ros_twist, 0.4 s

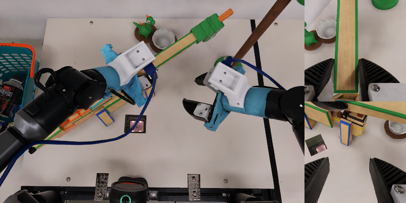R 297 -128 163, 35 62 -70, 87 -49 0, 57. L 359 6 159, 49 -45 -75, -80 -57 -19, 31. Camera 117 -22 690, 28 1 -96, 1 -100 0

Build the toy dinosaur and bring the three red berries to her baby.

right_twist: {linear: {x: 0.000, y: 0.000, z: -0.001}, angular: {x: 0.00, y: 0.00, z: 0.00}}
right_gripper: {position: 0.057}
left_twist: {linear: {x: -0.001, y: -0.001, z: 0.001}, angular: {x: 0.00, y: 0.00, z: 0.00}}
left_gripper: {position: 0.000}
